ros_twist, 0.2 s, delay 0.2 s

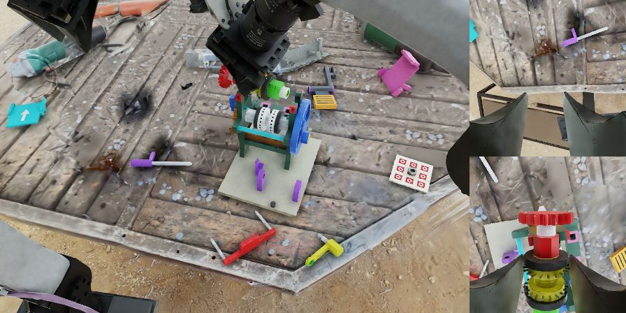R 363 72 202, 31 50 -81, 92 -38 12, 47. L 286 297 328, 51 10 -85, -24 -94 -25, 38. Camera -82 1 558, 61 15 -78, 15 -99 -8

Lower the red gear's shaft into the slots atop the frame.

right_twist: {linear: {x: 0.019, y: -0.034, z: -0.016}, angular: {x: -0.02, y: 0.01, z: -0.05}}
right_gripper: {position: 0.002}
left_twist: {linear: {x: -0.007, y: 0.069, z: -0.019}, angular: {x: -0.25, y: 0.01, z: 0.36}}
left_gripper: {position: 0.037}
